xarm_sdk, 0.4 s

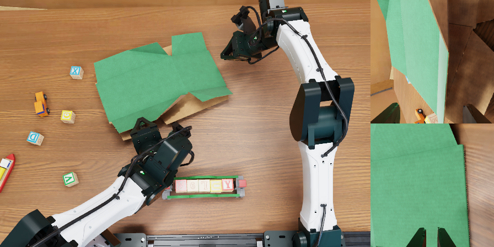R 522 -77 84, 10 66 -74, 20 -74 -64, 7. L 294 152 111, 81 28 -51, -48 -17 -86, 46. Camera 37 37 882, 33 1 -94, -2 -100 -1
right.set_servo_cartesian([522.4, -77.2, 83.6, -139.3, -12.0, 4.8])
right.set_gripper_position(63)
left.set_servo_cartesian([293.9, 152.4, 111.0, -120.6, -0.3, -70.5])
left.set_gripper_position(395)

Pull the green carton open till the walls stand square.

right.set_servo_cartesian([534.4, -80.7, 63.3, -133.2, -1.8, -4.0])
right.set_gripper_position(57)
left.set_servo_cartesian([293.8, 152.0, 110.8, -120.6, -0.2, -70.6])
